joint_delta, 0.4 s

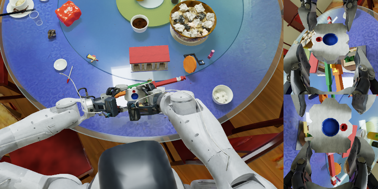R joints -88 89 111 -121 7 -25 -13, 382 -15 294, 46 54 -71, 77 16 62, 71. L joints -42 -26 51 -128 37 -3 21, 373 38 288, 32 -94 -14, -77 -17 -62, 87. Camera 58 -22 1139, 36 1 -93, 1 -100 -1

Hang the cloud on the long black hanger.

R500500500500500500500459 L509480491502492521494460
